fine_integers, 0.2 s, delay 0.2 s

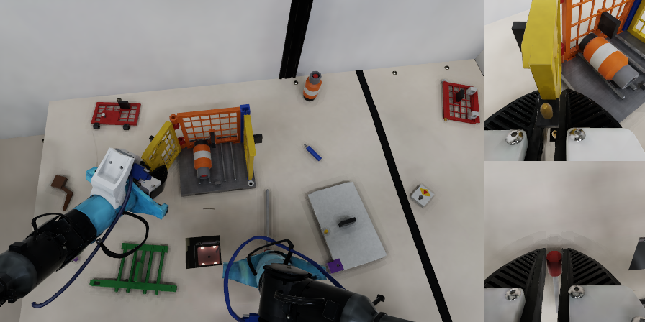R 203 -83 30, 30 -4 -95, 14 99 0, 13. L 406 116 61, 67 -48 -57, -58 -82 1, 8. Camera 119 -21 686, 41 -5 -91, -13 -99 0
20335,-8291,3034,2038,28313,-287,1322,40609,11633,6062,24403,-7745,12658,791

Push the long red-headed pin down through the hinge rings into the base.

21525,-5466,6215,5903,28670,1363,0,40589,11649,6044,24414,-7730,12645,0
